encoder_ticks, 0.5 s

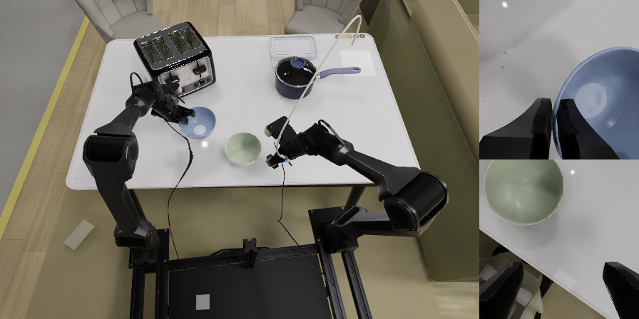R joints 29 75 -44 -1 41 1, 239 -137 133, 33 21 -92, 55 -83 0, 81. L joints -10 109 -80 -17 52 14, 411 196 103, 22 -25 -94, -23 -95 20, 4. Camera -184 8 910, 47 -1 -88, -5 -100 -2
2383,2897,1547,2040,2510,2061,81,1929,3284,1143,1849,2640,2208,4

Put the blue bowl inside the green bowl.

2383,2897,1547,2040,2510,2061,81,1808,3264,1120,1859,2682,2193,0
